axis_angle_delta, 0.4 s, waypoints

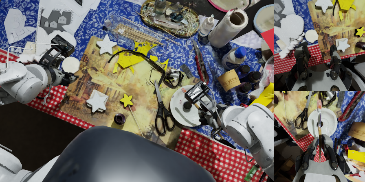R 342 -169 115, 11 34 -93, 88 -47 -7, 9. L 293 309 105, 41 -13 -90, -24 -97 4, 67. Camera 193 6 1028, 14 6 -99, 38 -92 0

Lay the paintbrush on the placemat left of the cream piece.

right position: -0.2 12.7 -0.2; rotation: 0.13 0.35 -0.93 15.5; gripper: 0.0
left position: 1.7 12.2 3.2; rotation: -0.12 -0.93 -0.35 12.0; gripper: 6.8
